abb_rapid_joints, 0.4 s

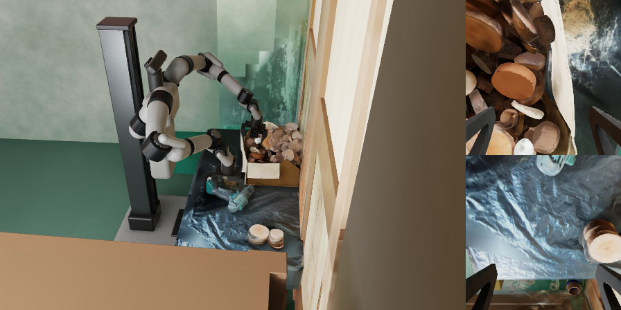R joints -53 74 -74 -142 -7 58 -58, 304 -187 212, 1 0 -100, 100 -1 1, 89. L joints -51 66 -62 -117 -4 38 -72, 382 220 193, -14 -8 -99, -99 2 14, 86. Camera 448 -1541 1311, -8 82 -56, 100 9 0
T_ROB_R: MoveAbsJ [-53.4,73.9,-73.8,-141.9,-7.2,57.8,-57.6], vmax, fine, tool0;
T_ROB_R: g_MoveTo 89.4;
T_ROB_L: MoveAbsJ [-50.6,66.0,-61.9,-116.9,-3.9,37.6,-71.5], vmax, fine, tool0;
T_ROB_L: g_MoveTo 85.9;

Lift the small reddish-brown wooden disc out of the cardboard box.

T_ROB_R: MoveAbsJ [-53.4,74.4,-73.6,-141.7,-7.2,57.0,-57.7], vmax, fine, tool0;
T_ROB_L: MoveAbsJ [-47.9,58.7,-56.3,-102.3,-4.1,28.2,-79.5], vmax, fine, tool0;
T_ROB_L: g_MoveTo 81.5;
